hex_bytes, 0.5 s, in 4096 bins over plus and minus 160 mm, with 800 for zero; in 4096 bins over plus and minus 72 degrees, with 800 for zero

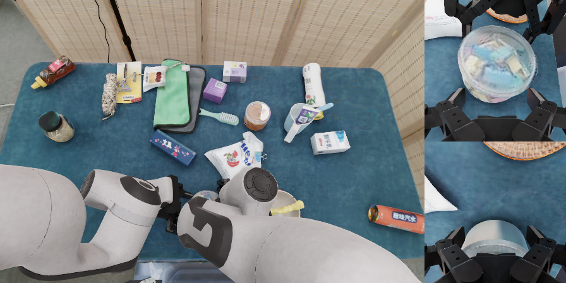R 48 801 103, -17 98 -1, 14 2 -99, 85. L -43 798 93, 64 77 -7, 13 -20 -97, 85. Camera 831, 2 93 37, 100 -3 0

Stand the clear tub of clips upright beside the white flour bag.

8AC7B94548008008000008247DB44D800800800000
